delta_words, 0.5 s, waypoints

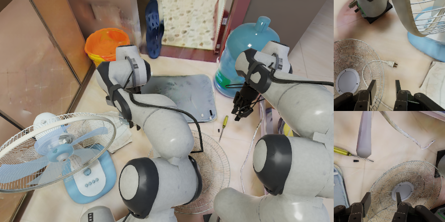R 322 820 470, -24 91 -34, 7 -33 -94, 46. L -144 815 411, 0 87 -49, -89 23 40, 35. Camera 1080, 0 86 52, 100 0 0

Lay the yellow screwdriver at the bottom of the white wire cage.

R down 30 away 57 tipaway 8 ccw 22 tipleft 3 open 1 L left 21 up 45 away 4 cw 2 tipright 1 close 1
